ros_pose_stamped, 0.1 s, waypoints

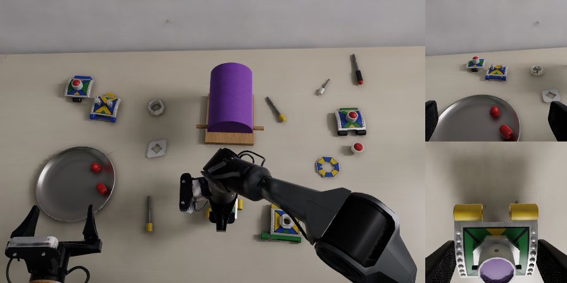R 239 0 51, 1 0 -100, 100 -4 1, 72. L 177 313 188, 97 6 -21, 4 -99 -10, 100. Camera 10 -1 872, 43 3 -90, 1 -100 -3
right_pose: {position: {x: 0.2388, y: 0.0002, z: 0.0511}, orientation: {x: 0.721, y: 0.693, z: 0.005, w: 0.002}}
right_gripper: {position: 0.0719}
left_pose: {position: {x: 0.1775, y: 0.3131, z: 0.1879}, orientation: {x: -0.779, y: 0.016, z: -0.625, w: 0.052}}
left_gripper: {position: 0.0996}

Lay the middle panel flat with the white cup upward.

right_pose: {position: {x: 0.2427, y: -0.0026, z: 0.0340}, orientation: {x: 0.715, y: 0.699, z: 0.005, w: 0.004}}
right_gripper: {position: 0.0311}
left_pose: {position: {x: 0.1775, y: 0.3131, z: 0.1880}, orientation: {x: -0.779, y: 0.016, z: -0.625, w: 0.052}}
